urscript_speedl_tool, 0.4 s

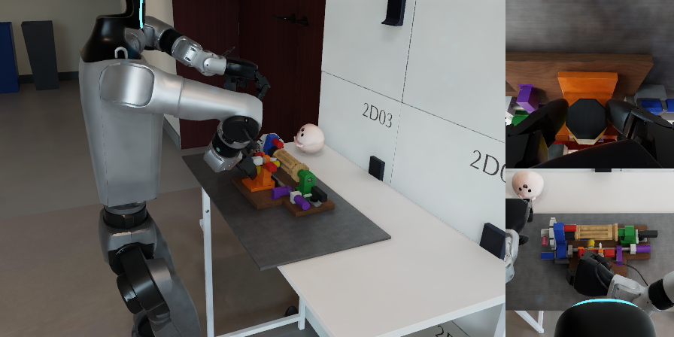R -4 458 1028, 56 79 24, -41 2 91, 33, tips -16 63 128, -16 104 125, -50 44 59. L -7 332 1183, 18 98 -4, 96 -17 20, 31, tips 10 63 124, 11 102 130, 46 41 54. Camera 514, 0 40 92, 100 -1 0

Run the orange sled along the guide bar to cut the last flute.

speedl(in_tool([0.000, 0.023, 0.001, 0.00, 0.00, 0.01]), a=5) # right
rq_move(255) # right
set_thumb([0.000, 0.000, 0.000]) # right
set_index([0.000, 0.000, 0.000]) # right
set_middle([0.000, 0.000, 0.000]) # right
speedl(in_tool([0.000, 0.000, 0.000, 0.00, 0.00, 0.00]), a=5) # left
rq_move(157) # left
set_thumb([0.000, 0.000, 0.000]) # left
set_index([0.000, 0.000, 0.000]) # left
set_middle([0.000, 0.000, 0.000]) # left
